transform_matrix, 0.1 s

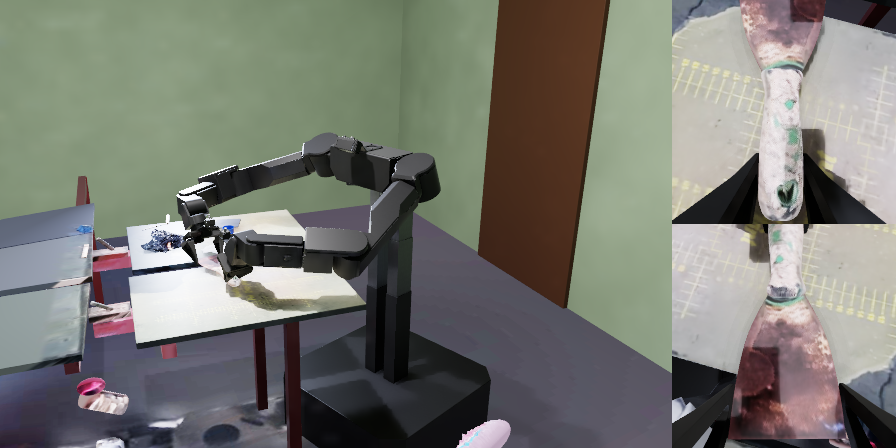R 590 -228 23, 9 56 -82, 99 -15 1, 78. L 613 -73 20, -8 -55 -83, -99 15 0, 32. Base. Camera 1545 1345 794, -65 -68 -34, -72 69 0
right matrix: 0.113 0.989 0.094 0.590 0.814 -0.146 0.562 -0.228 0.569 0.013 -0.822 0.023; gripper: 0.078
left matrix: -0.121 -0.989 -0.081 0.613 -0.824 0.145 -0.547 -0.073 0.553 0.001 -0.833 0.020; gripper: 0.032
base: 0.000 0.000 0.000

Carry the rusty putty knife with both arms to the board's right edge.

right matrix: 0.120 0.989 0.089 0.588 0.818 -0.149 0.556 -0.228 0.563 0.006 -0.827 0.020; gripper: 0.074
left matrix: -0.120 -0.989 -0.081 0.613 -0.823 0.145 -0.549 -0.073 0.555 0.001 -0.832 0.020; gripper: 0.030
base: 0.000 0.000 -0.001
